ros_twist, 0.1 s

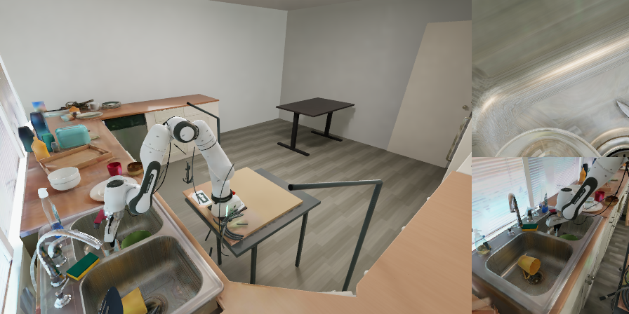R 622 -52 -71, 26 0 -97, -38 -92 -10, 7. Camera 645 979 814, -55 -71 -44, -79 62 0

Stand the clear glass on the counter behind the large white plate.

twist: {linear: {x: 0.002, y: 0.004, z: 0.026}, angular: {x: 0.00, y: 0.01, z: -0.02}}
gripper: {position: 0.000}
